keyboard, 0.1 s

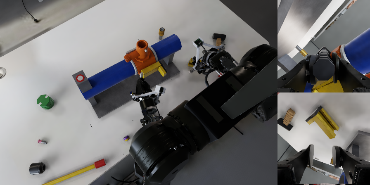R 270 750 473, -10 74 67, -80 34 -49, 42. L 13 761 349, -23 17 96, -71 -71 -4, 23. Camera 852, 0 93 37, 100 0 0

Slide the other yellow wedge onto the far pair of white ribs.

R> d10 f4 w6 k5 e5 j1 L> x14
